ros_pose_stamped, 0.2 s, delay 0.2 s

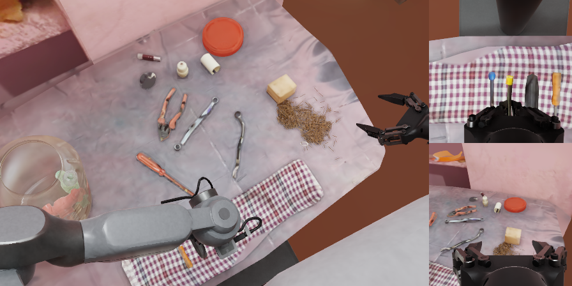R 301 -448 257, 75 33 -56, 40 -92 -1, 89. L 246 -19 30, 3 0 -100, -4 100 0, 9. Camera 124 30 1110, 29 -15 -95, -45 -89 0
right_pose: {position: {x: 0.3009, y: -0.4478, z: 0.2571}, orientation: {x: -0.866, y: -0.179, z: -0.456, w: 0.098}}
right_gripper: {position: 0.0894}
left_pose: {position: {x: 0.2462, y: -0.0192, z: 0.0300}, orientation: {x: -0.020, y: 1.000, z: -0.001, w: 0.013}}
left_gripper: {position: 0.0087}

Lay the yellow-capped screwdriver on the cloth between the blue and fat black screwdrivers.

left_pose: {position: {x: 0.2473, y: -0.0192, z: 0.0238}, orientation: {x: -0.022, y: 1.000, z: -0.002, w: 0.013}}
left_gripper: {position: 0.0223}
